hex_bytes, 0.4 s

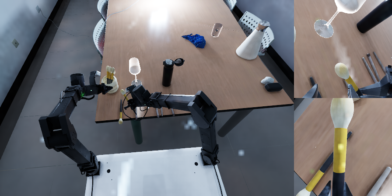R -117 794 514, -61 70 38, 73 29 63, 12. L -237 706 566, 67 51 55, 74 -54 -40, 33. Camera 881, -1 82 57, 100 2 0

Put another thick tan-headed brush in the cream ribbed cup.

86C8577999C08F5724FFF70F8FB85369F8536EC9C6
